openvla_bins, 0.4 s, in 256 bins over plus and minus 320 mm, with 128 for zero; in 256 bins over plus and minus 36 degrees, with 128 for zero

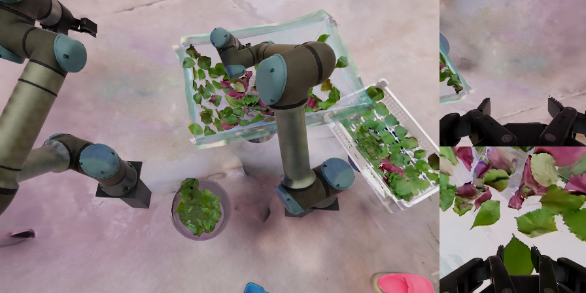R 106 -454 1321, 34 -12 93, -92 15 36, 45. L -459 -375 893, 0 -8 100, -100 -5 -1, 88. Camera 1466, 1 -41 -91

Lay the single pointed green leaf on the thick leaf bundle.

135 131 93 128 128 128 132 128 128 128 128 128 128 255
